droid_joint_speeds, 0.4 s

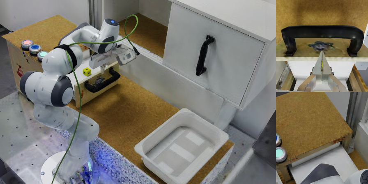R joints 10 -38 7 -140 16 104 -32, 330 161 205, -2 20 -98, -100 -1 2, 0. Camera -614 -856 1267, 59 47 -66, 66 -75 6

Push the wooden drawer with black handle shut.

[-0.12, -0.05, -0.04, -0.09, -0.32, -0.02, -0.09, 1.00]
